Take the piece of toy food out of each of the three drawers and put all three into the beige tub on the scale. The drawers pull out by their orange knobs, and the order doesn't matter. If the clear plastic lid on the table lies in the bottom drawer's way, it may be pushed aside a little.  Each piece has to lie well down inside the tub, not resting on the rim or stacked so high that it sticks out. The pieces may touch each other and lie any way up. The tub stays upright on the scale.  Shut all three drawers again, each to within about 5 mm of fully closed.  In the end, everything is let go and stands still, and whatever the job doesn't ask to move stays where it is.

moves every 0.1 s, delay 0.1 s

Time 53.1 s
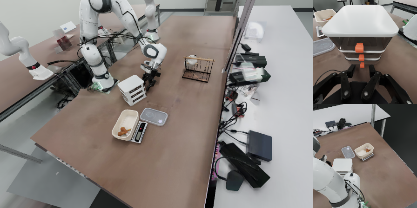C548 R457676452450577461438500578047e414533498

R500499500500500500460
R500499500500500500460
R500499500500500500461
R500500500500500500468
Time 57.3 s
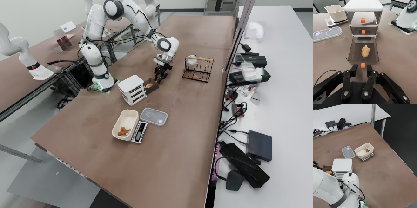C548 R484674472451578461438500578031e422545509

R486464494515500482500
R470476488516500482506
R460488486515500485506
R457497487512499487505
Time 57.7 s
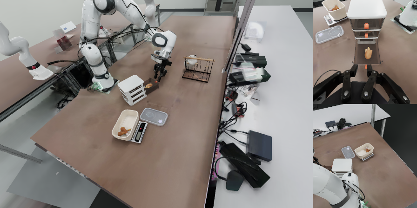C548 R482666467463588471440500580037e414534503

R467501494508498491500
R473502496506497492500
R479501497505496492500
R482501495504496492500
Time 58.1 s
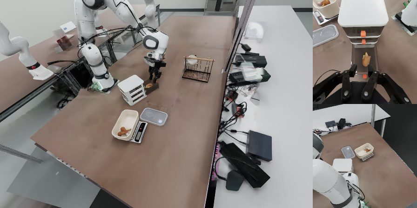C548 R474667464468592478440499580037e406526497

R484500494504496493500
R486499496504497493500
R488498496504497494500
R488498497504497494500
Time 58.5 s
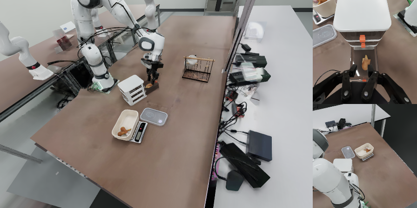C548 R471667462471594480440499580037e402524493

R489499496503497494500
R490499497503497494500
R492499499502497495500
R495498500502497495500
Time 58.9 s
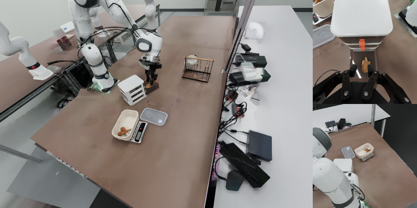C548 R468668460473595482440498580037e400522491

R497498501502497496500
R498498501501497496500
R498498501501497496500
R498498501501497496500
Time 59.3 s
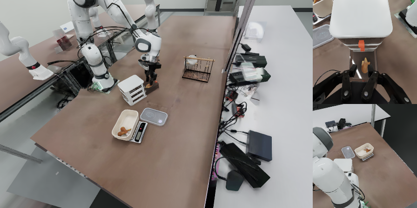C548 R468667460474595482440499580037e399522490

R497498502501498497500
R497498502
R499499503
R500500502
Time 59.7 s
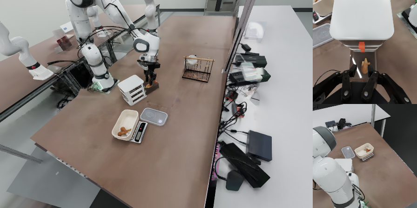C548 R467667460477596483438499578037e397520488

hold
R501502500
R501502499
R501502498
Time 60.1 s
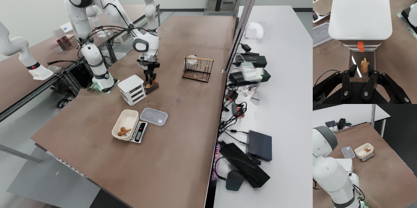C548 R467667461477596483438499578037e396520488

R501502498
R501502498
R502504499499504501506
R502507501499508501506
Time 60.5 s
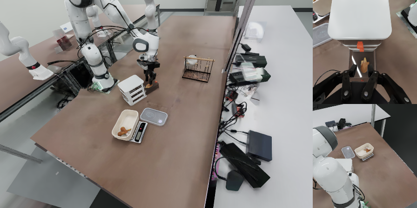C548 R467667461477596483440500580041e396520488

R503509503500511500511
R505509505500514500506
R507513505501511500505
R508516504501507500500
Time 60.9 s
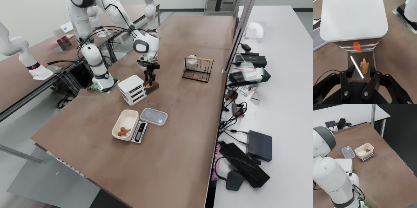C548 R466669461476596484448501585049e398521489

R508516503501504500500
R507515503
R507512503
R507509503
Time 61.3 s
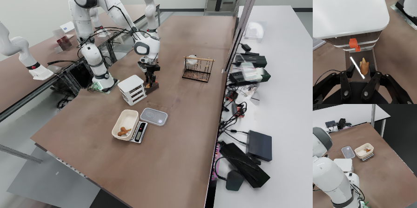C548 R466673461475596484450501586049e401523491

R507508503502501500510
R507508503502501500510
R507509503502500500509
R507510503
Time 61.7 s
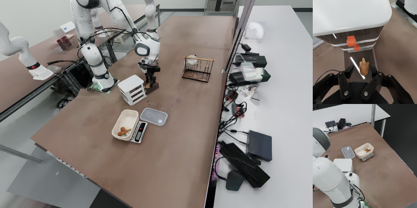C548 R467675461475596484450501587059e403524492

R507508503
R505509503
R504509503e509507511
R504508503e509507510
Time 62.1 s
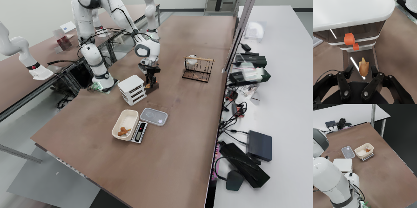C548 R466677461475595484451502587059e405525493

R504506503
R504504503
R505502503
R505501503
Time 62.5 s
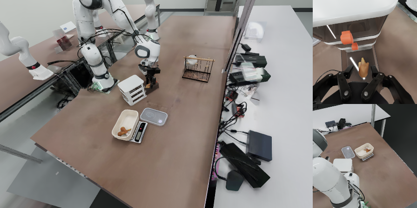C548 R466679461475595484451501587059e406526494

R505500503
R505500503
R505500502
R504500501
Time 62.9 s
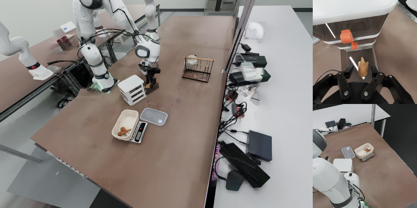C548 R467679462475596486450500587059e406526495

R502501500
hold
hold
hold
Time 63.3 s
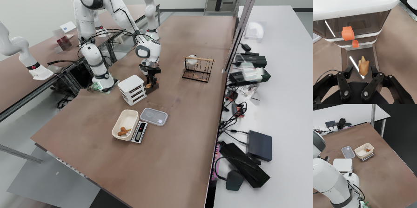C548 R468679462475596486450500586059e407527495

hold
hold
R499499500500501500460
R499499500500501500460
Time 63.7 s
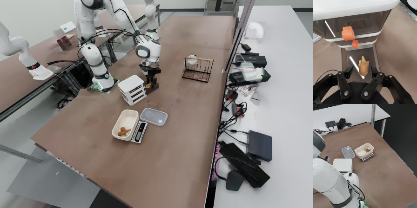C548 R467679462475596486450500587058e407527496

R499499501500501500460
R499499501500500500460
R499499501500500500460
R499499501500500500462
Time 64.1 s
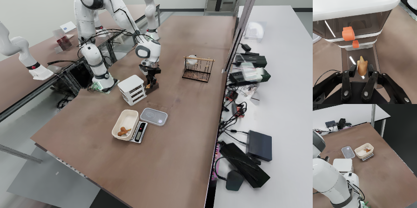C548 R468679462475596486450500587036e407527496

R499499501500500500463
R499499501500500500463
R499499501500500500463
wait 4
R499487500
R499476500
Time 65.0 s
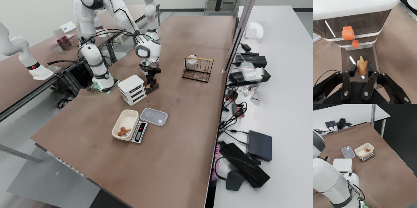C548 R468679462475596486450500586036e405526495

R500456501
R500440501
R505432495501502500490
R509429488501503500490
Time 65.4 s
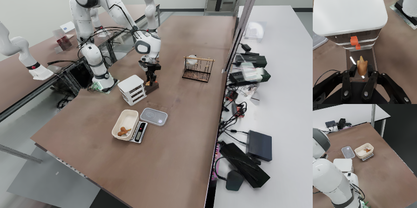C548 R469666462475596485450500586036e399522491

R513445474501505500490
R517462464500507500490
R519477456498508501490
R515489464497505502490
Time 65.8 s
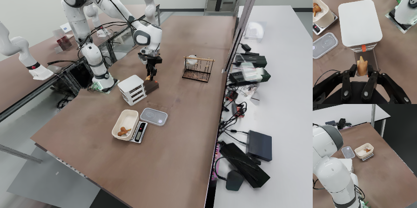C548 R473651455476596489456499590036e392518485

R517494464498504502490
R520496462499505502490
R523496456499506502490
R520497463499504503490
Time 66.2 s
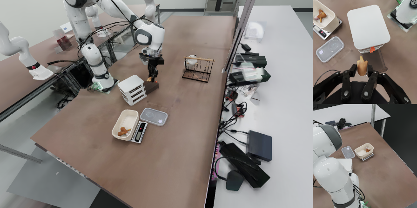C548 R477649445476596490462500593036e396520485

R517497461499504503490
R515498459499505503490
R514497453499507502490
R511498461500505502490
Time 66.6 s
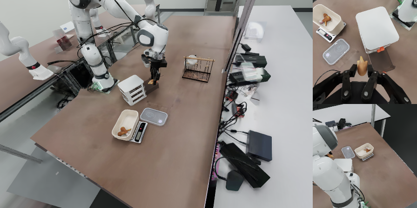C548 R480647434474596491468500595036e402523485

R505499460500505502490
R500499458500506503490
R496499454500508502490
R497500463500506502490
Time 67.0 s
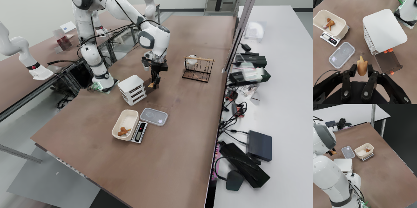C548 R480645423473596493475500597036e406525484

R491501464501506502490
R485502464501506502490
R480502460501507502490
R485502468501505501490
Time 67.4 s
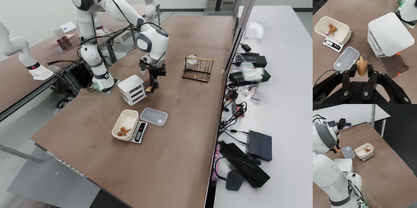C548 R475645412472596495483500599036e407526481

R483502468501505501490
R480503468501506501490
R475504464501507501490
R480504472501505501490
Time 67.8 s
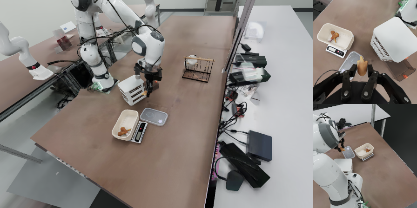C548 R469644403472596497490501600036e407526478

R478504471501505501490
R477505470501505501490
R473506465501507501490
R478506472502505501490
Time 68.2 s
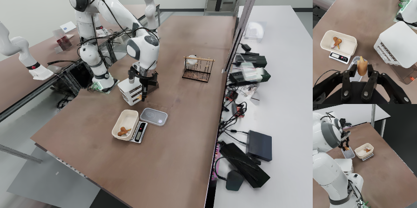C548 R462644394472596498497501600036e407526475

R477505470501505501490
R477505468501506501490
R474504464501507501490
R480504470501505501490
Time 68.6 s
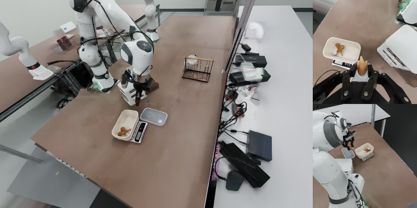C548 R454644386472596501504500600036e408527472

R480503467501505501490
R479503465501505501490
R476503461501506501490
R481503468501505501490
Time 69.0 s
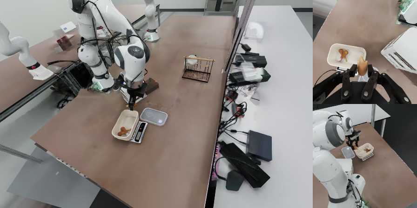C548 R447645377473596503511500599036e409528469

R482513470501507502490
R483523471501509502490
R486525475501508502490
R491535481501507502490
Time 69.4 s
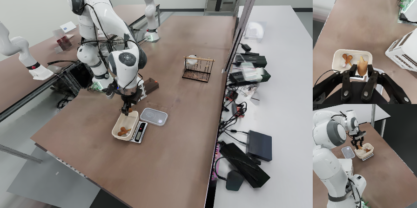C548 R440648370473596506521499598036e412531465

R498541487500505502490
R503534491
R504534491
R505532492
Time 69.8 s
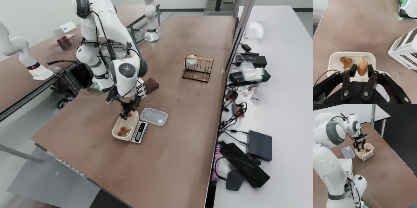C548 R439656370472595509525499597036e416535463

R505531492
R503525491
R502523491
R502521492
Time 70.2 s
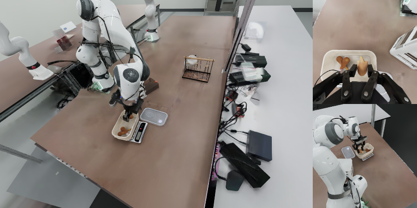C548 R440662370471595508525499597036e419538462

R502520492
R502520493
R501520493
R501520494
